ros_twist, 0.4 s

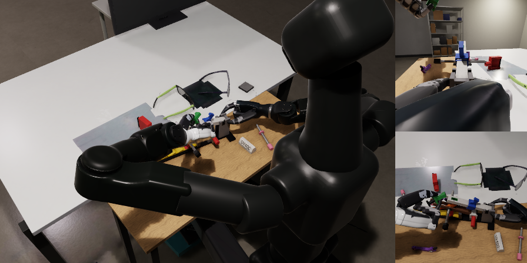R 449 -86 82, 11 99 0, 99 -11 0, 36, tips -31 82 170, -33 139 178, -33 99 117, -52 101 114, -69 103 109. L 392 89 239, 76 -65 -7, -41 -39 -82, 11, tips -7 93 172, -7 129 182, 6 98 122, 25 101 123, 44 103 122. Camera -267 552 1054, 55 -39 -74, -58 -81 0

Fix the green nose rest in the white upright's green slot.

right_twist: {linear: {x: 0.000, y: -0.005, z: 0.001}, angular: {x: 0.01, y: -0.01, z: 0.15}}
right_gripper: {position: 0.000}
right_thumb: {thumb_x: 0.000, thumb_y: 0.000, thumb_z: 0.000}
right_index: {index_x: 0.000, index_y: 0.000, index_z: 0.000}
right_middle: {middle_x: 0.000, middle_y: 0.000, middle_z: 0.000}
right_ring: {ring_x: 0.000, ring_y: 0.000, ring_z: 0.000}
right_little: {little_x: 0.000, little_y: 0.000, little_z: 0.000}
left_twist: {linear: {x: 0.000, y: 0.000, z: 0.000}, angular: {x: 0.00, y: 0.00, z: 0.00}}
left_gripper: {position: 0.000}
left_thumb: {thumb_x: 0.000, thumb_y: 0.000, thumb_z: 0.000}
left_index: {index_x: 0.000, index_y: 0.000, index_z: 0.000}
left_middle: {middle_x: 0.000, middle_y: 0.000, middle_z: 0.000}
left_ring: {ring_x: 0.000, ring_y: 0.000, ring_z: 0.000}
left_little: {little_x: 0.000, little_y: 0.000, little_z: 0.000}
